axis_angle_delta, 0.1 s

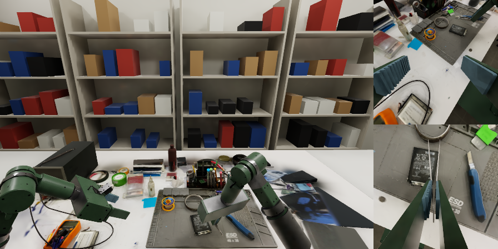R 621 -103 63, 36 14 -92, 37 -93 1, 7. L 594 220 152, 45 -53 -72, -76 -65 0, 86. Base. Camera 123 -2 594, 95 0 -32, -1 -100 0

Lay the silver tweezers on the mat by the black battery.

right position: 0.0 1.1 -0.1; rotation: 0.15 0.38 0.91 1.1; gripper: 0.0
left position: 0.0 0.0 0.0; rotation: -0.20 0.37 -0.91 0.1
base: 0.0 0.0 0.0
